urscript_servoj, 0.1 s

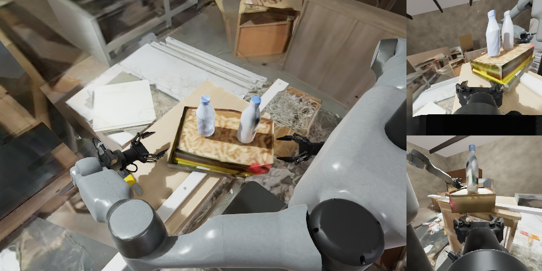R joints -29 15 -106 129 2 33 71, 203 -130 22, 83 50 -25, 51 -86 0, 89. L joints 165 50 -102 -41 -75 -40 79, 565 165 52, -6 -94 -35, -97 14 -21, 89. Camera 128 412 802, 36 -42 -83, -75 -66 0
servoj([-0.5088, 0.2698, -1.8535, 2.2565, 0.0290, 0.5693, 1.2464]) # right
rq_move(0) # right
servoj([2.8736, 0.8805, -1.7866, -0.7243, -1.3065, -0.6929, 1.3795]) # left
rq_move(0) # left

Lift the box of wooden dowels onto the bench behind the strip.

servoj([2.9003, 0.9558, -1.7846, -0.6500, -1.3206, -0.7444, 1.4121]) # left
